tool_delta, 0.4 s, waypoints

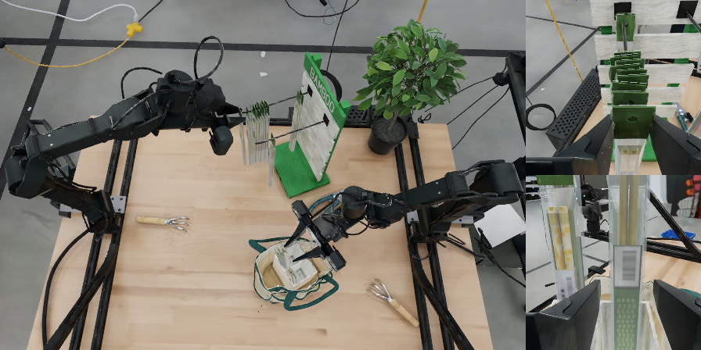R 72 840 183, -84 13 -53, -53 0 85, 35. L -54 708 480, 83 45 33, 37 0 -93, 23. Camera 1032, 0 91 42, 100 0 0

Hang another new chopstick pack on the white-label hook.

R499501509499500500501 L502501508500500500490
